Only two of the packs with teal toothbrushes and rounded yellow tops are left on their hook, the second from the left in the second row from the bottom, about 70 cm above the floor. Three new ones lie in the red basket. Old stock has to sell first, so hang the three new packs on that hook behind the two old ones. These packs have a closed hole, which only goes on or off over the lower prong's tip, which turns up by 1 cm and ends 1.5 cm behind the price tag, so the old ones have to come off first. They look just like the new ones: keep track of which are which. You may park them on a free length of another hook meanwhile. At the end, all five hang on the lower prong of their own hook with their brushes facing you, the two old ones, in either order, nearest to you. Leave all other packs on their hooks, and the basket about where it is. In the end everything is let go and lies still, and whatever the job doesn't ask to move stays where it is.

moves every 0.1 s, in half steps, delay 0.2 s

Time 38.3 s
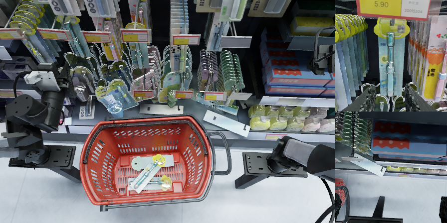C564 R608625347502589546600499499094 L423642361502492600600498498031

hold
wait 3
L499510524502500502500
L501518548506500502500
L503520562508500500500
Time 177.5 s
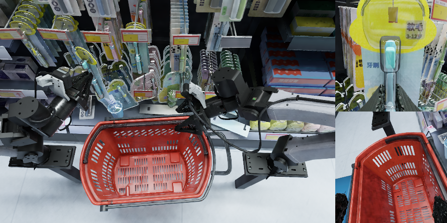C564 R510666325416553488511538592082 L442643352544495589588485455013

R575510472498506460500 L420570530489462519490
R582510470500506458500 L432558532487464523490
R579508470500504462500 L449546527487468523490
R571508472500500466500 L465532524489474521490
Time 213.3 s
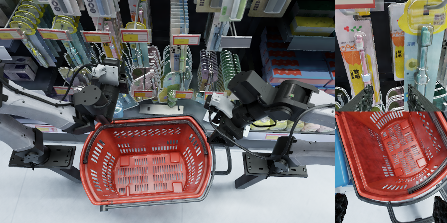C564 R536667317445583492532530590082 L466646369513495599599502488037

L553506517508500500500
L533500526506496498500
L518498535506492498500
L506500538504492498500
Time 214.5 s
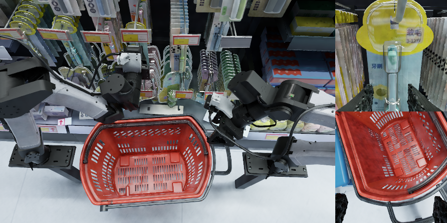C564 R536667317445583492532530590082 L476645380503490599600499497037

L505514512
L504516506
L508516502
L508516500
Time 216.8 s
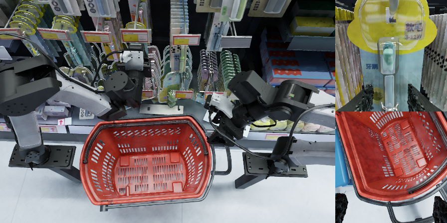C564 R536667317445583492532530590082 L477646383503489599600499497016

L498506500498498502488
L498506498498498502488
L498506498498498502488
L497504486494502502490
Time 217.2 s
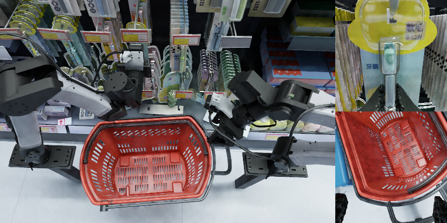C564 R536667317445583492532530590082 L477646383503489599600499497013

L495500474490504503490
L492498464486506503490
L490498456482508505490
L487496453482508503490
L484498455482506501490
L484502461484504503490
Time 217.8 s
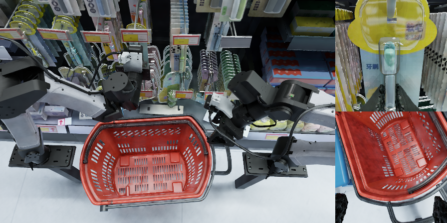C564 R536667317445583492532530590082 L477645378508494599600500492013

L482500465486502503490
L482498469488500503490
L482494469490500503490
L482492469490500501490
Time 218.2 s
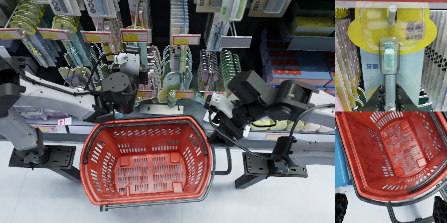C564 R536667317445583492532530590082 L477644374512500599599501488013

L484488469492500500490
L484488471494498500490
L485488473494498500490
L485488479
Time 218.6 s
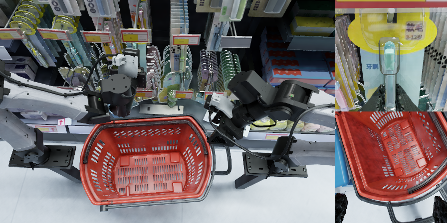C564 R536667317445583492532530590082 L477644370514504599599502486013

L487486477
L489486475
L489488477
L487490481
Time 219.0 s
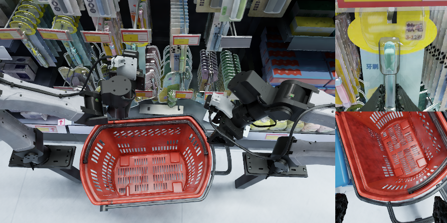C564 R536667317445583492532530590082 L476644368515506599599501485013

L487492485
L485492489
L485490491
L485490491
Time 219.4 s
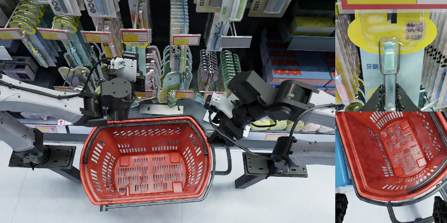C564 R536667317445583492532530590082 L477644367515506599599501485013

L485490491
L485490491
L487490491
L487490491
L488488493
L486484497502494496490
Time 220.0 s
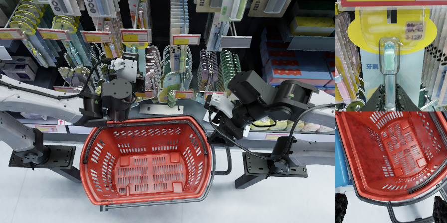C564 R536667317445583492532530590082 L477645366515506599599503485013

L486482497502494494490
L486482497502494494490
L486482497502494494490
L486482497502494494490
L485510491500498502490
L485536487499504512490
L483548487497504514490
L483546489497502514490
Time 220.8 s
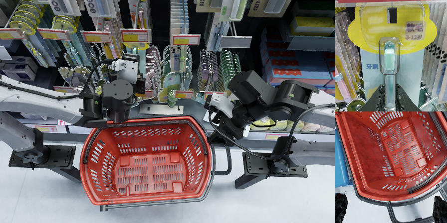C564 R536667317445583492532530590082 L476646365515507599599505484013

L481530481498504502490
L473528473498504494490
L458526466499504488490
L450510467499504478490
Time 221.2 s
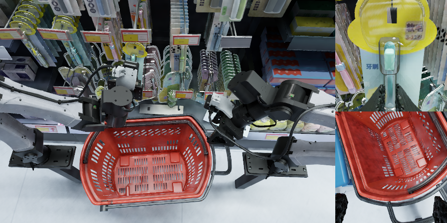C564 R536667317445583492532530590082 L473653363517510598598512482013

L434498469501502476490
L419490474501502478490
L425490480501500482490
L421492484501500486490
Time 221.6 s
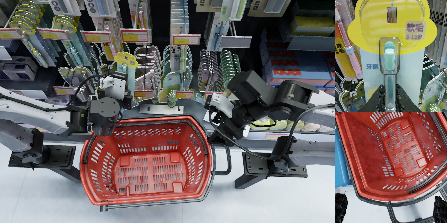C564 R536667317445583492532530590082 L464656358521510597597507478013

L419498484500500492490
L423506488
L424502496498500500490
L420506504498500502490
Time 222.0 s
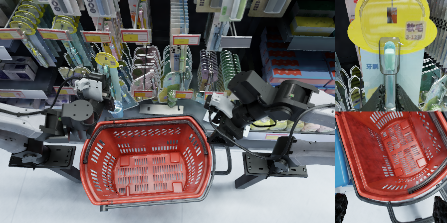C564 R536667317445583492532530590082 L452652355523507597597498477013

L438514505
L436518509496502504490
L437524511496504506490
L426534510498504506490
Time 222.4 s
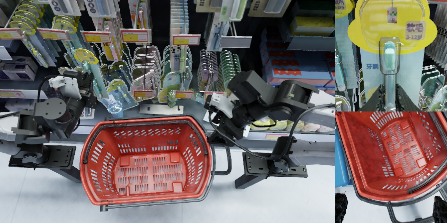C564 R536667317445583492532530590082 L442648356522505597597492478013

L432530506500504502490
L460536500499506510490
L474538507495502520490
L479534513493500524490
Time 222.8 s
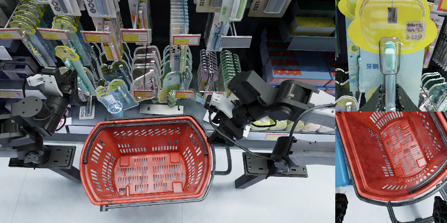C564 R536667317445583492532530590082 L429648357521501598596484479013

L477530517493496522490
L487520511495498516490
L497512510495500516490
L501506512495498514490
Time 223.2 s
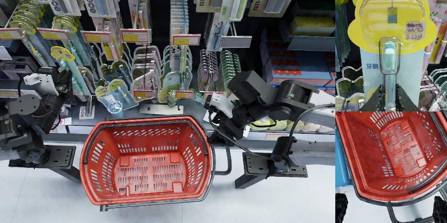C564 R536667317445583492532530590082 L425651359517506598598491483013

L499500518493494516490
L501492520493492514490
L499482520495492510490
L497480520496492508490
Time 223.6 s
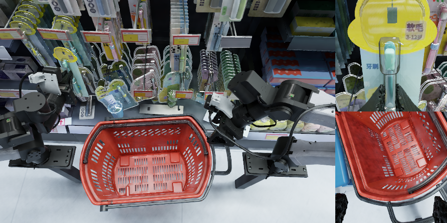C564 R536667317445583492532530590082 L424654361514511598599498486013

L497484514498494504490
L500486508
L502486504
L500484504
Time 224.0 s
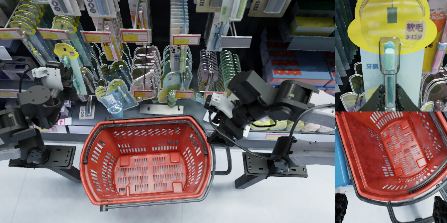C564 R536667317445583492532530590082 L424653363511514598599502489013

L500484504
L500484504
L502484504
L502484504
L500484504
L500484504
L500484502
L500484504
L500484504
L500482504
L500484504
L500482504
L500482502
L500484502
L500484504
L500482504
L500482504
L500482504
L500482504
L500482504
L502486502
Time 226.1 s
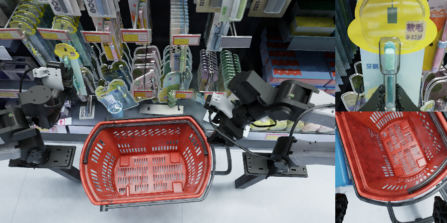C564 R536667317445583492532530590082 L424653363511514598599502489013

L502492502
hold
hold
hold
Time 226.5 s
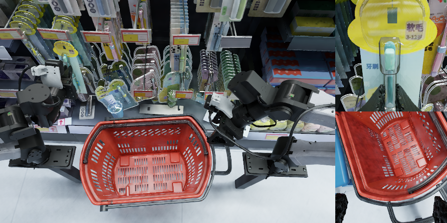C564 R536667317445583492532530590082 L424652364511514599599501489013

hold
L500490502
L500482506502498498490
L498474508502496496490
L498472508502496496490
L496468508504496494490
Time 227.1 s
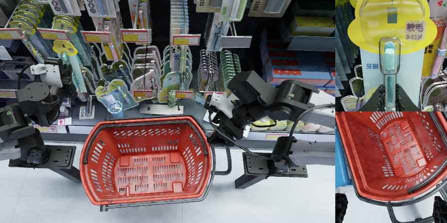C564 R536667317445583492532530590082 L424649364510513599600501490013

L494466508504494494490
L497472510502494496490
L497476510502494498490
L496488508
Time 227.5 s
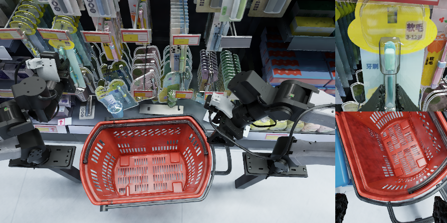C564 R536667317445583492532530590082 L424644366508511599600498492013

L496496502
L496498500
L496496500
L496496500
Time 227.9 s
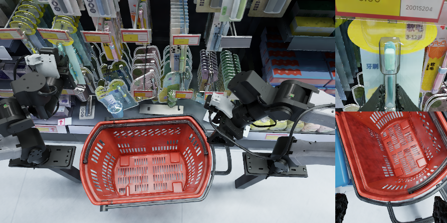C564 R536667317445583492532530590082 L424643367506511599600498494013

L496496500
L496496500
L496496500
L498496500
L498496500
L498496500
hold
L498496500
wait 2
L498496502
L498496502500498500490
L496496504
L496494506
L498498506498496502490
L502502506
L504504508496498504490
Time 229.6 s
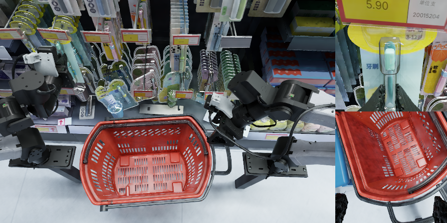C564 R536667317445583492532530590082 L422641367504510599600498496013

L502506508
L501504510496496504490
L501506512496496504490
L500506508
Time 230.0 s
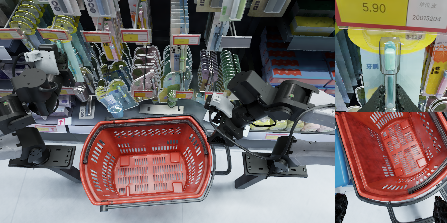C564 R536667317445583492532530590082 L423642369502512599600500498013

L500502504
hold
hold
hold
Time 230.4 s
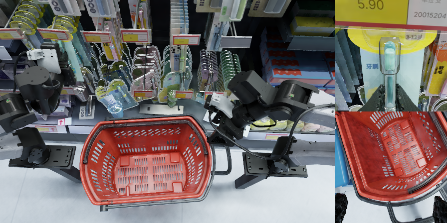C564 R536667317445583492532530590082 L422642370501513599600501499013

hold
L502506508502500500490
L503512514506500500490
L503516520510502499490
L505520524514504495490
L507518526516504495490
L507520526516504495490
L506520530518506497490
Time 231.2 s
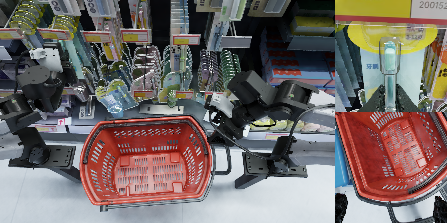C564 R536667317445583492532530590082 L422644373500509600600502500013

L506520530520506497490
L506514530520508495490
L507512526520508495490
L505514514514508497490
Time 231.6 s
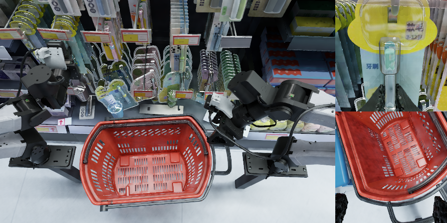C564 R536667317445583492532530590082 L423646380499502600600501501013

L504516502510508499490
L504516494504508502520
L504516492502508502520
L504520492500506504516
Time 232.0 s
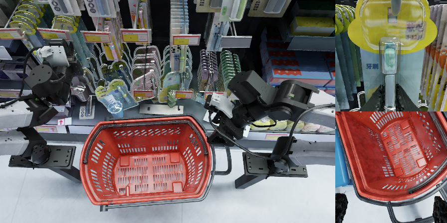C564 R536667317445583492532530590082 L423645382500495600600499500016

L502524492498506504500
L502528492496506506500
L502532494496506506500
L502532470490506507500
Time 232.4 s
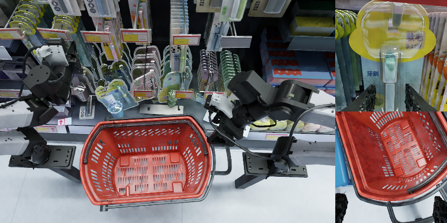C564 R536667317445583492532530590082 L423644383500493600600498500032

L501534446486506505500
L502538428484504505500
L498550428480502507500
L495570448475496513500
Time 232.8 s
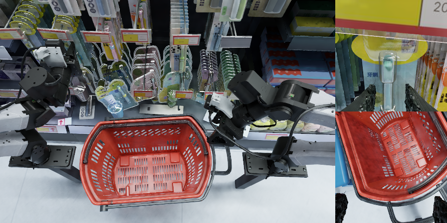C564 R536667317445583492532530590082 L424639377504491599600494496032

L498574464477494517500
L504570472481492517500
L507556476487494513500
L505548480491494511500
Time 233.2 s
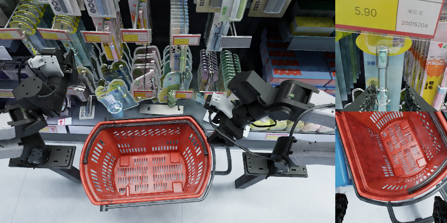C564 R536667317445583492532530590082 L426641369504496600600495495032

L503542484493494510500
L505538484492496508500
L505532482496498506500
L505526482
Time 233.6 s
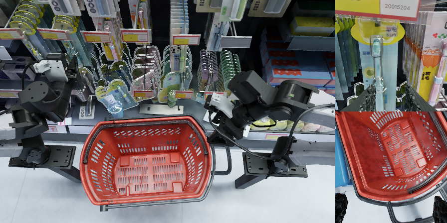C564 R536667317445583492532530590082 L428643367503498600600498497032

L503526488
L500528492496498506500
L496528494496498506500
L498526494496500506500
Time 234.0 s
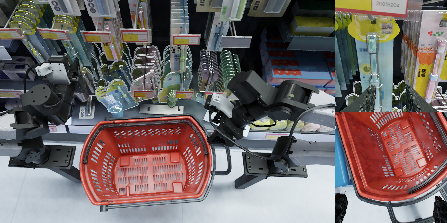C564 R536667317445583492532530590082 L429643365502498600600497498032

L500526494496500506500
L500526494496502506500
L500526494496502506500
L502526494496502506500
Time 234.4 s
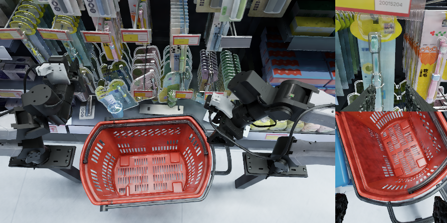C564 R536667317445583492532530590082 L429643365501498600600497499032

L502528496496502506500
L502528494496502506500
L502526494496502506500
L502526494496502506500
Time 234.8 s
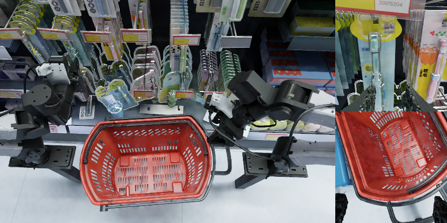C564 R536667317445583492532530590082 L429643365501498600600497499032

L500526494496502506500
L500526496496502506500
L500526496496502506500
L502528496496502506500
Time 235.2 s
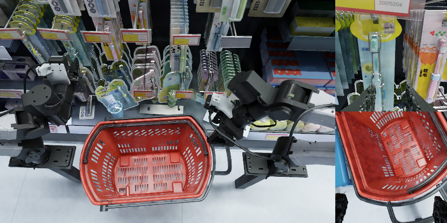C564 R536667317445583492532530590082 L429643365501498600600497499032

L502528496496502506500
L502526496496502506500
L500526496496502506500
L500526496496502506500
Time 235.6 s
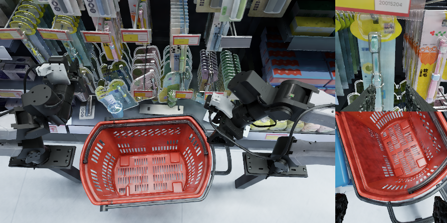C564 R536667317445583492532530590082 L429644365501498600600497499032

L502526494496502506500
L502526496496502506500
L500526496496502506500
L500526496496502506500
done
